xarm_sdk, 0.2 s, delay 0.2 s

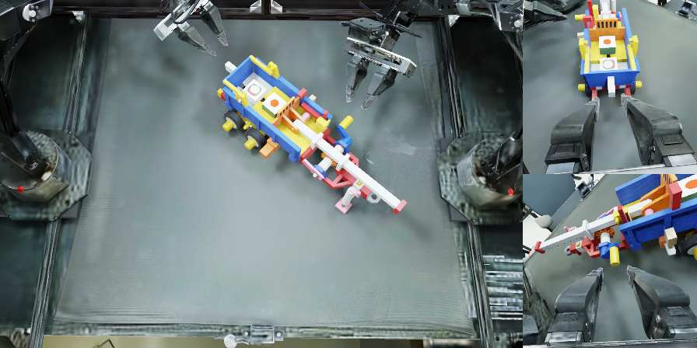R 130 -187 121, -78 43 -46, 61 68 -40, 29. L 236 98 149, -56 -65 -51, -75 66 -2, 27. Camera -362 5 993, 35 0 -93, 1 -100 0
right.set_servo_cartesian([130.0, -186.7, 120.8, -138.5, -52.5, 102.8])
right.set_gripper_position(411)
left.set_servo_cartesian([235.7, 98.2, 148.5, -178.1, -59.6, -133.0])
left.set_gripper_position(385)

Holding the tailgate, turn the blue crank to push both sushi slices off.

right.set_servo_cartesian([130.1, -186.6, 120.7, -138.4, -52.5, 102.8])
right.set_gripper_position(423)
left.set_servo_cartesian([232.1, 97.7, 144.8, -179.8, -59.8, -131.4])
left.set_gripper_position(379)
